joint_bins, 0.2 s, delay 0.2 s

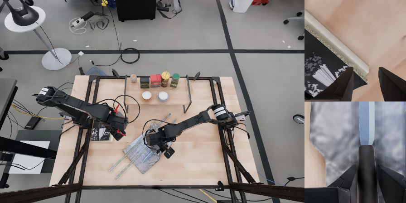R joints 16 127 91 -38 -8 -27, -151 -7 24, -20 21 -96, 72 69 0, 19. L joints -15 77 55 -67 0 -59, -60 253 127, 0 -2 -100, -72 -69 1, 25. Camera -307 52 1027, 43 -2 -90, 0 -100 3

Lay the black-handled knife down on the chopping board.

128 128 128 128 129 128 96 128 128 128 128 128 128 79
